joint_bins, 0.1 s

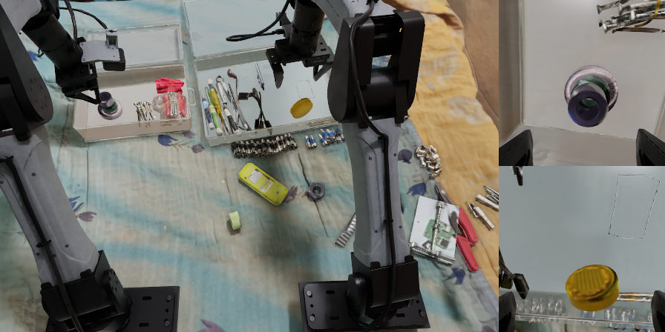R joints 8 143 135 -82 0 -4, 474 -139 104, -1 0 -100, 22 -98 -1, 90. L joints 15 130 112 -65 7 90, 458 315 104, 14 -9 -99, -96 -27 -11, 69. Camera -61 -4 638, 50 -3 -87, -3 -100 2

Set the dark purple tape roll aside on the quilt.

128 128 128 128 128 128 232 128 129 126 132 128 128 177
